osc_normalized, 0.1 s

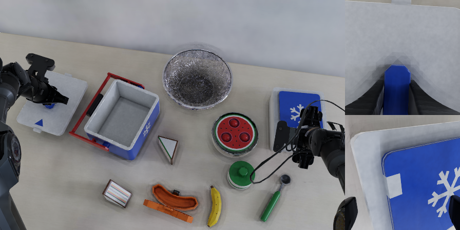R 458 -294 77, 49 -2 -87, 87 -4 49, 96. L 460 434 81, 32 -6 -94, -17 -99 0, 24. Camera 8 -3 963, 45 7 -89, 16 -99 0

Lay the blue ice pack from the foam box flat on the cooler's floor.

[0.000, 0.000, 0.000, 0.000, 0.000, 0.000, -0.91, 0.002, 0.005, -0.029, 0.000, 0.000, 0.000, 0.99]
